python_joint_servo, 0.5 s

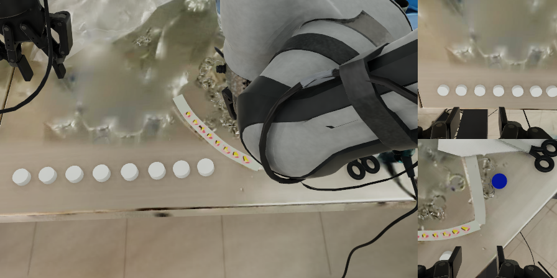R joints 65 -1 -13 -145 1 145 102, 281 -24 113, 0 0 -100, -78 -63 0, 46. L joints 19 -10 -29 -136 -7 112 -4, 391 302 199, -26 1 -96, -3 -100 0, 50. Camera -17 8 700, 47 7 -88, -3 -99 -10
right.servo_j([1.129, -0.022, -0.225, -2.536, 0.015, 2.524, 1.779])
right.gripper.move(0.046)
left.servo_j([0.333, -0.177, -0.500, -2.378, -0.126, 1.946, -0.067])
left.gripper.move(0.050)

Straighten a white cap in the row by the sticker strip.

finish()
